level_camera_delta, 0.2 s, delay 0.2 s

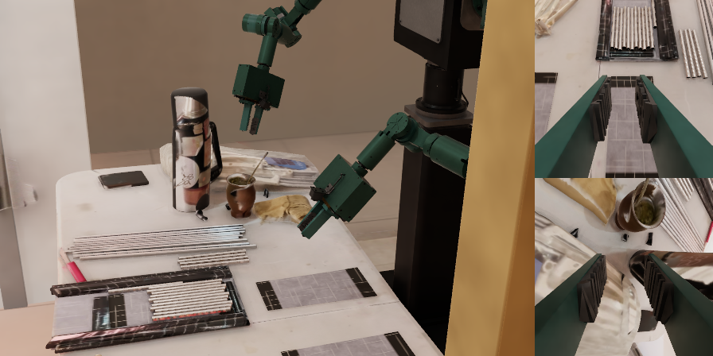R -52 707 1946, -23 88 -42, -67 -46 -59, 32. L 86 741 1402, -65 75 -16, -25 0 97, 21. Camera 915, 0 41 91, 100 0 0

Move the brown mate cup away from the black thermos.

R497516449505459511499 L499499501500500500501
